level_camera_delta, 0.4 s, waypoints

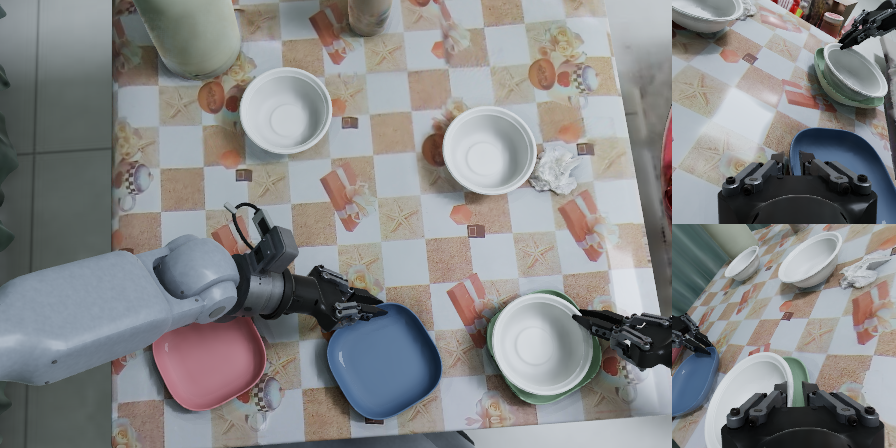R 340 1016 123, -71 57 41, 70 53 47, 17. L 61 1038 138, 77 64 -4, 31 -42 -85, 17. Camera 1062, 0 97 24, 100 0 0

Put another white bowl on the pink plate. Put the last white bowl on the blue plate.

R505460514494510502501 L490459523500497500501
